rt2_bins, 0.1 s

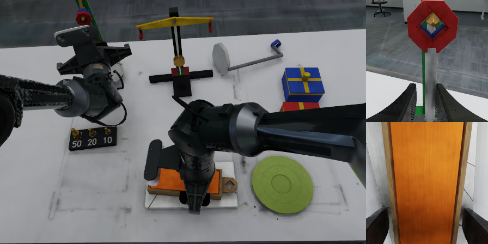R 197 -2 34, 0 0 -100, 99 -13 0, 76. L 510 234 150, 94 28 -19, 29 -96 1, 19. Camera 17 -2 569, 52 5 -85, -2 -100 -7

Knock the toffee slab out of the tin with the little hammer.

0 128 128 128 128 128 128 51 128 128 128 128 128 128 209
